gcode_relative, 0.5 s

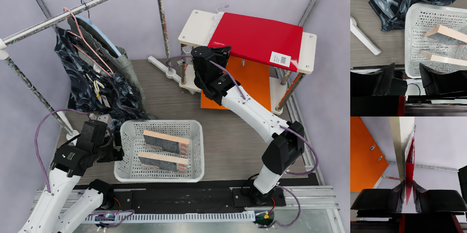R 440 -175 373, 92 -36 -16, 16 -3 99, 21. L 143 256 170, 55 -9 -83, -1 -99 11, 72. Camera -175 4 961, 51 2 -86, -2 -100 -3

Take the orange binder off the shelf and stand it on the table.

T1 G91 G1 X0.3 Y0.3 Z-0.1 A-0.1 B0.1 C-0.1 S74.5
T2 G91 G1 X0.0 Y0.0 Z0.0 A0.0 B0.0 C0.0 S72.1
